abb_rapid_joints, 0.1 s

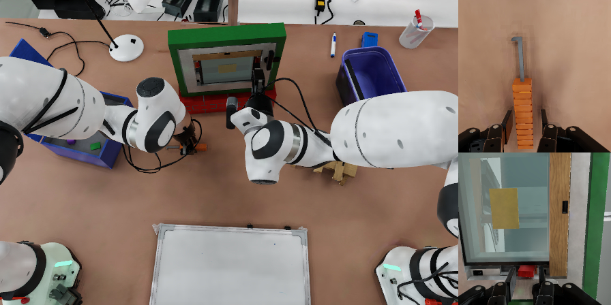R joints 59 28 -3 -120 -121 110 64, 552 -76 233, 100 4 0, 0 0 100, 32. L joints -44 28 -1 -128 -24 163 -113, 396 124 18, 0 -19 -98, 100 0 0, 38. Camera 0 2 927, 38 0 -93, 1 -100 1
T_ROB_R: MoveAbsJ [58.6,28.4,-3.3,-119.9,-120.8,109.9,64.2], vmax, fine, tool0;
T_ROB_R: g_MoveTo 32.4;
T_ROB_L: MoveAbsJ [-44.4,28.1,-1.3,-128.0,-23.9,162.5,-112.7], vmax, fine, tool0;
T_ROB_L: g_MoveTo 38.2;

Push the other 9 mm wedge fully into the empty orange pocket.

T_ROB_R: g_MoveTo 32.6;
T_ROB_L: MoveAbsJ [-44.5,27.7,-1.2,-128.6,-23.8,162.4,-112.9], vmax, fine, tool0;
T_ROB_L: g_MoveTo 37.9;
